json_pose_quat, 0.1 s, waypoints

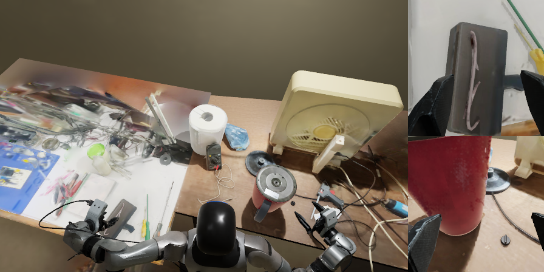R 159 -346 149, 82 50 -27, 50 -86 -6, 82. L 98 421 98, 56 -29 -78, -35 -93 9, 57. Camera -141 33 1043, 57 3 -82, 6 -100 0
{"right": {"position": [0.159, -0.346, 0.149], "rotation": [0.180, -0.774, -0.189, -0.576], "gripper": 0.082}, "left": {"position": [0.098, 0.421, 0.098], "rotation": [0.100, 0.931, -0.156, 0.316], "gripper": 0.057}}

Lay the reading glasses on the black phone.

{"right": {"position": [0.159, -0.345, 0.149], "rotation": [0.181, -0.774, -0.190, -0.577]}, "left": {"position": [0.098, 0.422, 0.114], "rotation": [0.098, 0.930, -0.156, 0.317], "gripper": 0.058}}
